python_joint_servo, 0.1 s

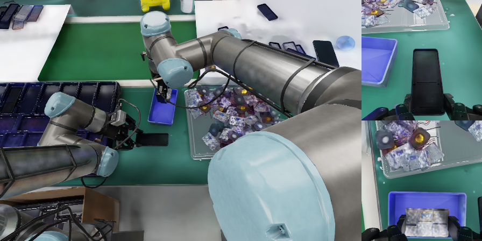R joints 113 -66 94 -118 -90 -60, 518 56 106, 0 0 -100, -99 13 0, 65. L joints 70 -78 144 -170 -123 -114, 368 158 28, 0 -58 -81, -100 0 1, 52. Camera 69 -7 756, 46 1 -89, -1 -100 -1
right.servo_j([1.967, -1.158, 1.645, -2.057, -1.571, -1.040])
right.gripper.move(0.065)
left.servo_j([1.221, -1.360, 2.519, -2.966, -2.145, -1.988])
left.gripper.move(0.052)

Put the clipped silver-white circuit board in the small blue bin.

right.servo_j([1.967, -1.151, 1.640, -2.057, -1.569, -1.041])
right.gripper.move(0.025)
left.servo_j([1.222, -1.370, 2.517, -2.955, -2.146, -1.987])
left.gripper.move(0.012)
